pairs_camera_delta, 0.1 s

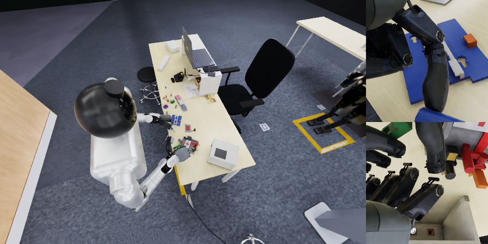R -34 198 1051, -17 7 98, 87 -45 19, 12, tips 22 91 50, 6 134 127, -22 87 78, -43 102 82, -63 120 75. L -111 39 1220, 26 77 58, -78 52 -34, 11, tips 20 -60 64, 13 -124 131, -18 -101 59, -38 -117 63, -56 -130 67. Camera 1081, 0 -56 -83

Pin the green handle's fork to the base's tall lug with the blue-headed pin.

R: position x=-1 y=-15 z=+2 rotation rx=+1.0 ry=-2.5 rz=-3.8 grip=-12 thumb thumb_x=+0 thumb_y=-1 thumb_z=+1 | L: position x=+0 y=+0 z=-5 rotation rx=+0.5 ry=+2.5 rz=+3.8 grip=-11 thumb thumb_x=+0 thumb_y=+0 thumb_z=+0 index index_x=+0 index_y=+0 index_z=+0
